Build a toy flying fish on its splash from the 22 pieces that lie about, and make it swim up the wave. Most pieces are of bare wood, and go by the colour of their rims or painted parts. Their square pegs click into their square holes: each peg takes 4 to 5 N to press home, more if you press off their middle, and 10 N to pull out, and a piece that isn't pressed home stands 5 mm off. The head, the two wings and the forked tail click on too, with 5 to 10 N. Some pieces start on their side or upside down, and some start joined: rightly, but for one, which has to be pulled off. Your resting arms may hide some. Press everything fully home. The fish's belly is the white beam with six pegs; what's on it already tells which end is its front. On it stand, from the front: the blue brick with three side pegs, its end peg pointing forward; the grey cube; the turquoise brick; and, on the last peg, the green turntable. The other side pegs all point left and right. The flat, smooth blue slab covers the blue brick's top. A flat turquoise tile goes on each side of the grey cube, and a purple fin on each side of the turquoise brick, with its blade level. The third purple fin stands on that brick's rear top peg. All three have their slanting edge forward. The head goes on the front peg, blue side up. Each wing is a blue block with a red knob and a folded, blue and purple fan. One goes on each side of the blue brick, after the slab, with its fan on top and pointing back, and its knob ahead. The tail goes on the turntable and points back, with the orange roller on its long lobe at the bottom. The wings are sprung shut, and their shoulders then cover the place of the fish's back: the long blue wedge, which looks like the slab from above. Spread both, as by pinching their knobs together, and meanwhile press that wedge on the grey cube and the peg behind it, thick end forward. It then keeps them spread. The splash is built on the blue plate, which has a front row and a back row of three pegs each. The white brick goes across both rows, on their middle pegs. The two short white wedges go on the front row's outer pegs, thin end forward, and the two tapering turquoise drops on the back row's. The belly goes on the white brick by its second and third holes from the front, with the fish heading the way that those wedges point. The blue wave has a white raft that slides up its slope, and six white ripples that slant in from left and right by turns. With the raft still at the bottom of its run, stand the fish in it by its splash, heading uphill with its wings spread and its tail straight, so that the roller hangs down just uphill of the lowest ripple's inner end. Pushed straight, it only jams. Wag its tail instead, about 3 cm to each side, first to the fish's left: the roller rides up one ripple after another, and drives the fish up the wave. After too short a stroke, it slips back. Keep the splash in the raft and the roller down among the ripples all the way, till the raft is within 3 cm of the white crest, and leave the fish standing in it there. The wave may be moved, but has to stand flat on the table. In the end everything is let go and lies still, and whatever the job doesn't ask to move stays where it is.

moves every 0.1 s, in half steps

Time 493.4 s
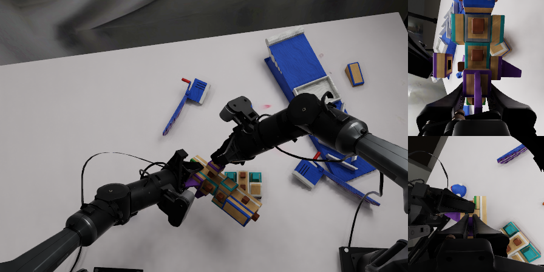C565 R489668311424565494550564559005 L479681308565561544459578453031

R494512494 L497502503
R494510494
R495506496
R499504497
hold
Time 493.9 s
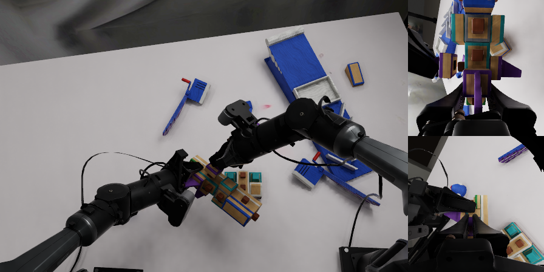C565 R488669310424564495549564559005 L479681309565562544459578452031

hold
hold
hold
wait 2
R497502503498496495496
R496504505494490492496
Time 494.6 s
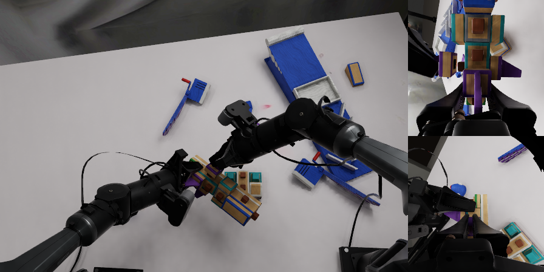C565 R488669311424565494550563559005 L478681309565562545459578452031

R496504505496492492496
R500504500496494494496
R501502498497496497496
hold
hold
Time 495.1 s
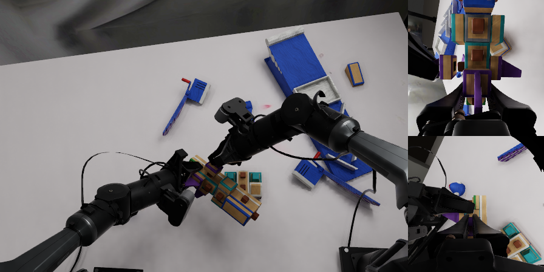C565 R487670311426566492550563560005 L478681309565562545459578452031

hold
R499504496497496497496
R498508495497494497496
R496508494496494499496
R494508494
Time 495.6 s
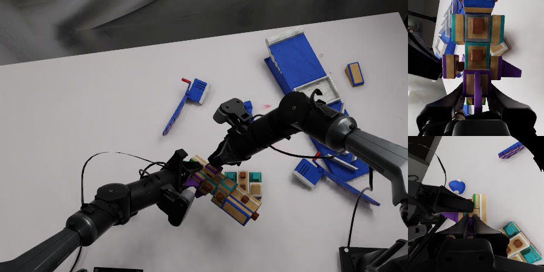C565 R487671311427567490550563559005 L478681309565562545459578452031

R494508492
R494506492
R494506492
R496506494
R496506494
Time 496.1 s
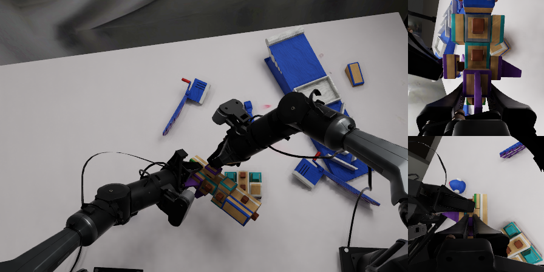C565 R487671311427567489549563560005 L478681309564562545459577452031

R496506494
R498506495
R498506495
R498506495
R498506495
R498506495
R498506495
R498506495
R498506495
R499504496
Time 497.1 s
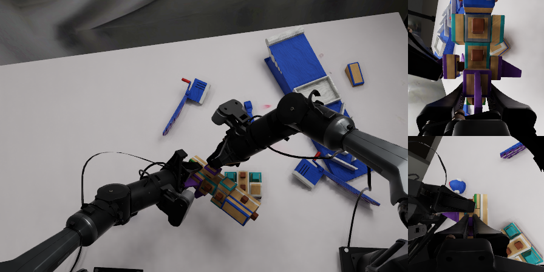C565 R486671311427567489549563560005 L478682309564563545458577452031

R499504496 L503496499
R499502496 L502496501
R499502496 L502496501
R499502496 L502496501
R499502496 L503496499
R499502496 L503496499
R501502496 L502496501
R501502496 L504496501
L504494501
L504494501
L504496501
R504498501501502498496 L504494501
R505494504501504498496 L504494501
R505494504 L504494501
R505496504 L504494501
R505498504 L504494501
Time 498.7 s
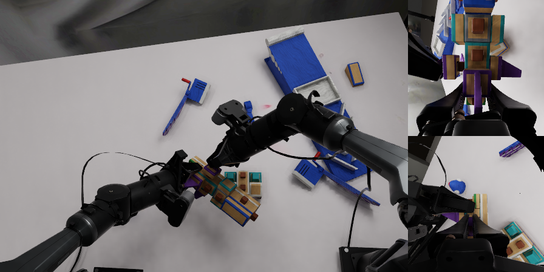C565 R486671310427567489550564559005 L478682308564563545458577452031

R505500504 L504496501
R503502503 L504496501
R502504501 L502496501
R502502501 L502494501
R503500499 L504494501
L504494501
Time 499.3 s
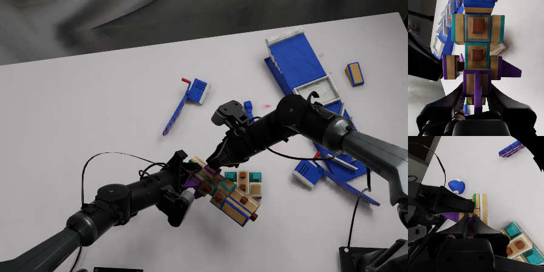C565 R486672310427567490550564559005 L478682308563563545458577452031

L504494501
L504494501
L504492501
L504492501
L504492501
L504492501
L504494501
L504494501
L504494501
L504494501
L502494501
L502494501
R503496503 L501494503
R504492506 L501494503
